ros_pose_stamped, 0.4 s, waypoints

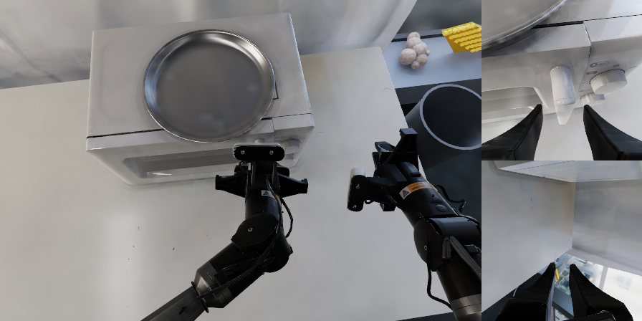R 383 -321 229, 80 -7 -60, 60 -2 80, 15. L 389 -90 200, 72 -11 -68, -15 -99 -1, 45. Camera 197 -30 781, 34 -4 -94, -11 -99 0
right_pose: {position: {x: 0.3833, y: -0.3207, z: 0.2290}, orientation: {x: 0.650, y: 0.614, z: 0.296, w: 0.336}}
right_gripper: {position: 0.0154}
left_pose: {position: {x: 0.3892, y: -0.0902, z: 0.2002}, orientation: {x: 0.914, y: -0.071, z: 0.398, w: 0.027}}
left_gripper: {position: 0.0455}

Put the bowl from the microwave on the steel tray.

right_pose: {position: {x: 0.3834, y: -0.3207, z: 0.2287}, orientation: {x: 0.648, y: 0.616, z: 0.298, w: 0.334}}
right_gripper: {position: 0.0157}
left_pose: {position: {x: 0.4009, y: -0.0935, z: 0.1942}, orientation: {x: 0.912, y: -0.073, z: 0.402, w: 0.033}}
left_gripper: {position: 0.0456}
